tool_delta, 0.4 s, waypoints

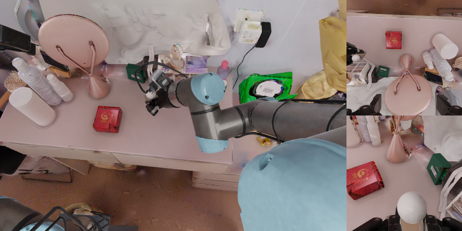R -95 675 387, -54 77 35, 54 1 84, 31. L -336 339 317, 5 88 47, -100 1 8, 88. Camera 771, -3 90 43, 100 3 0

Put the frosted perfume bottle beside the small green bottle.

R354631414469500537469
